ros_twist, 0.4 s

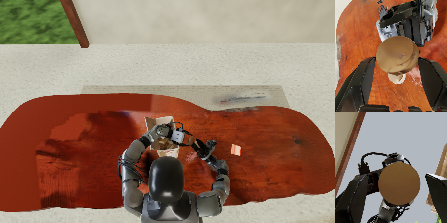R 327 -118 182, 54 66 52, 29 44 -85, 62. L 328 -93 189, -8 -88 -47, -84 31 -44, 49. Camera -127 -7 1117, 57 2 -82, 2 -100 -2

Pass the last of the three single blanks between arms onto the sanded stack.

right_twist: {linear: {x: -0.001, y: 0.009, z: 0.006}, angular: {x: 0.03, y: -0.01, z: 0.00}}
right_gripper: {position: 0.063}
left_twist: {linear: {x: 0.000, y: -0.008, z: -0.003}, angular: {x: 0.00, y: 0.00, z: 0.00}}
left_gripper: {position: 0.044}
